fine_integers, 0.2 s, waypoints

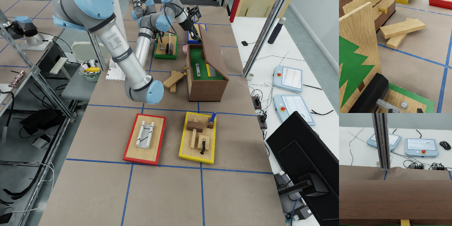R 557 -117 373, 64 5 -77, 7 -100 0, 14. L 265 232 125, 29 -65 -71, -91 -41 0, 36. Camera 415 -1131 1006, -2 57 -82, 100 5 1
55679,-11698,37347,-29252,-991,-10639,1357,26547,23151,12460,21559,-13947,8929,3608

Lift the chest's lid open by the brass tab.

57060,-11509,38988,-29266,-1023,-10668,0,26579,23168,12415,21570,-14037,8983,3573
